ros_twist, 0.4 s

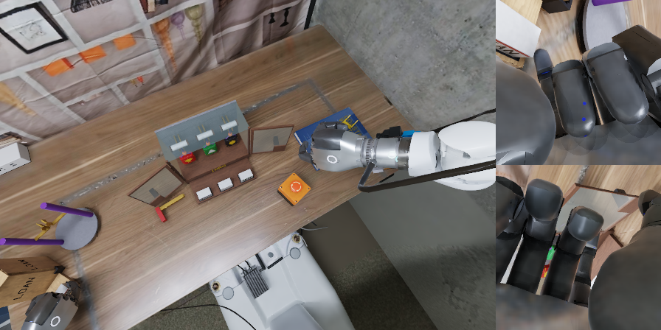R 482 -262 253, 65 -36 -67, -48 -88 -1, 42, tips -53 -133 240, -50 -187 240, -11 -127 172, 11 -127 167, 23 -134 139. L 483 548 41, 67 47 -57, 57 -82 -1, 51, tips -78 135 221, -77 198 222, -32 148 128, -13 151 125, 2 166 111. Camera 351 12 776, 29 -16 -94, -47 -88 0

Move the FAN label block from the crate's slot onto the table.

right_twist: {linear: {x: 0.000, y: 0.000, z: 0.000}, angular: {x: 0.00, y: 0.00, z: 0.00}}
right_gripper: {position: 0.044}
right_thumb: {thumb_x: 0.000, thumb_y: 0.000, thumb_z: 0.000}
right_index: {index_x: 0.000, index_y: 0.000, index_z: 0.000}
right_middle: {middle_x: 0.000, middle_y: 0.000, middle_z: 0.000}
right_ring: {ring_x: 0.000, ring_y: 0.000, ring_z: 0.000}
right_little: {little_x: 0.000, little_y: 0.000, little_z: 0.000}
left_twist: {linear: {x: 0.017, y: 0.012, z: -0.015}, angular: {x: 0.00, y: 0.00, z: 0.00}}
left_gripper: {position: 0.054}
left_thumb: {thumb_x: 0.000, thumb_y: 0.000, thumb_z: 0.000}
left_index: {index_x: 0.000, index_y: 0.000, index_z: 0.000}
left_middle: {middle_x: 0.000, middle_y: 0.000, middle_z: 0.000}
left_ring: {ring_x: 0.000, ring_y: 0.000, ring_z: 0.000}
left_little: {little_x: 0.000, little_y: 0.000, little_z: 0.000}
